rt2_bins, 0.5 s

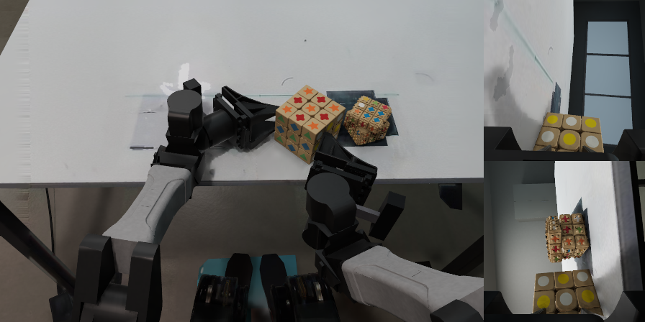R 560 -102 52, 91 -39 -12, -10 8 -99, 42. L 635 -24 44, 58 -81 -9, 7 -6 100, 37. Camera 110 48 629, 59 0 -81, -2 -100 -1

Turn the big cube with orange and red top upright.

0 121 135 180 122 127 137 112 127 141 156 127 135 141 118
